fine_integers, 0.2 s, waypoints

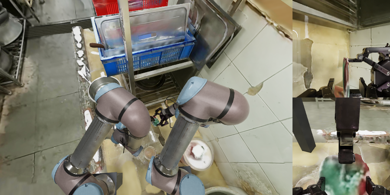R 416 -138 400, -19 68 -71, 96 27 -1, 74. L 404 -102 434, 19 -68 -71, 19 -68 71, 49. Camera 123 -8 1427, 44 -6 -89, -7 -100 3
41568,-13819,40040,-14821,-19484,-6039,7357,40388,-10178,43369,23367,3238,1320,4889

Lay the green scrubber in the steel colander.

41580,-13721,40050,-14799,-19447,-6075,6487,40615,-10602,42593,23351,3149,1308,4861
